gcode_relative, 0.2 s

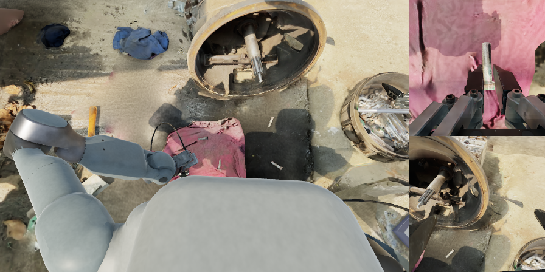R 426 -452 537, 76 32 -57, 39 -92 1, 101. L 223 111 41, 13 -23 -96, -86 -50 0, 12. Camera 95 33 1187, 22 1 -97, 5 -100 0

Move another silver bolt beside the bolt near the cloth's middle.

T2 G91 G1 X-0.1 Y-0.1 Z1.4 A0.0 B0.0 C0.0 S0.0
